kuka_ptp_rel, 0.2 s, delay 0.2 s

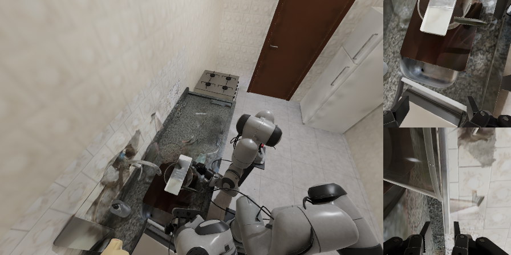R joints 72 33 1 -137 -91 90 81, 380 1 113, 96 -28 0, -1 -3 100, 35. L joints 22 -51 11 -160 -14 118 110, 313 412 313, 30 -25 -92, -93 -28 -23, 80. Camera 232 484 1150, 21 -60 -77, -94 -34 1

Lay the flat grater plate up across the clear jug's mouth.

R: PTP_REL {A1 0.48, A2 -2.69, A3 0.89, A4 -2.41, A5 1.34, A6 -0.45, A7 -0.22}
R: GRIP(34.0)
L: GRIP(80.2)
